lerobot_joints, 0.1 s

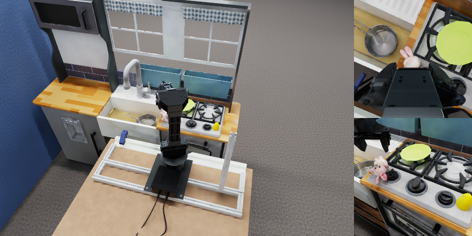R joints 25 -9 39 1 41 -2, 258 112 84, 30 13 -95, 42 -91 1, 55. Camera -605 -182 895, 69 19 -70, 27 -96 0
{"j1.pos": 24.9, "j2.pos": -8.6, "j3.pos": 39.2, "j4.pos": 1.3, "j5.pos": 41.4, "j6.pos": -1.9, "grip.pos": 98}

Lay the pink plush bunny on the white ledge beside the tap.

{"j1.pos": 25.1, "j2.pos": -8.2, "j3.pos": 39.3, "j4.pos": 1.2, "j5.pos": 41.1, "j6.pos": -1.8, "grip.pos": 99}
